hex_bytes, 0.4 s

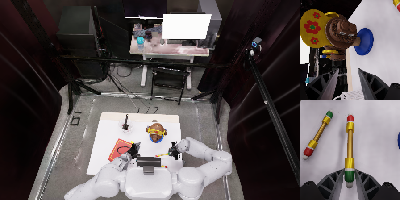R 149 1445 383, -50 87 -3, -15 -5 99, 16. L -97 1325 428, 50 46 73, -10 87 -48, 32. Camera 1518, -1 84 54, 100 1 0

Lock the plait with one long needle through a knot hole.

87B83478F6F17C77B5FFF8FE8658607F07EE7EA965
